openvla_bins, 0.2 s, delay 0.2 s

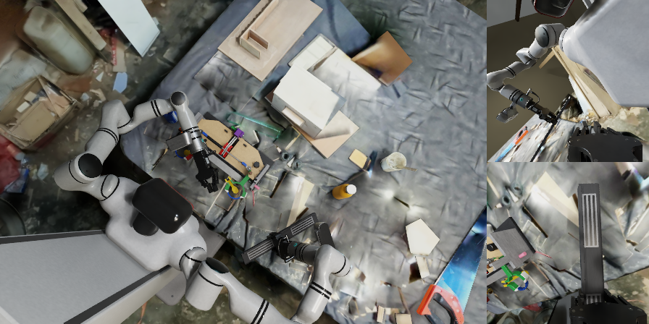R 105 286 1142, -42 7 90, 34 94 8, 42. L -106 90 1115, 35 94 5, -78 26 56, 18. Camera 1321, 0 -17 -98

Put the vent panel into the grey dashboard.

109 125 115 137 113 105 0 128 128 127 128 128 128 69
